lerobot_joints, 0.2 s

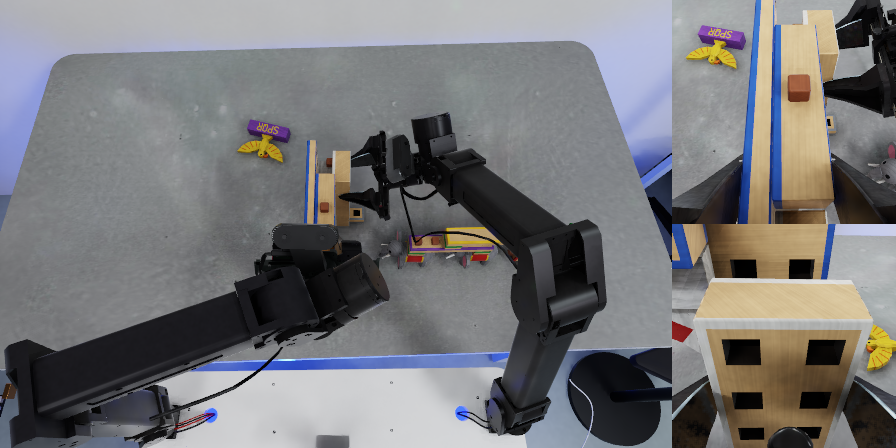R joints 18 112 81 -16 -63 -46, 402 -26 155, 3 94 -33, 100 -3 1, 63. L joints -67 91 85 -57 -47 -55, 252 16 235, 78 -2 -63, -2 -100 0, 48. Camera 5 -8 847, 41 0 -91, -1 -100 0
{"right_j1.pos": 17.7, "right_j2.pos": 112.5, "right_j3.pos": 81.4, "right_j4.pos": -16.0, "right_j5.pos": -62.8, "right_j6.pos": -46.3, "right_grip.pos": 72, "left_j1.pos": -66.6, "left_j2.pos": 91.1, "left_j3.pos": 85.1, "left_j4.pos": -57.2, "left_j5.pos": -47.2, "left_j6.pos": -55.5, "left_grip.pos": 54}

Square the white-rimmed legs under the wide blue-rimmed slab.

{"right_j1.pos": 17.5, "right_j2.pos": 112.8, "right_j3.pos": 81.4, "right_j4.pos": -16.1, "right_j5.pos": -63.6, "right_j6.pos": -46.6, "right_grip.pos": 24, "left_j1.pos": -66.7, "left_j2.pos": 92.3, "left_j3.pos": 86.2, "left_j4.pos": -57.2, "left_j5.pos": -46.4, "left_j6.pos": -55.4, "left_grip.pos": 3}
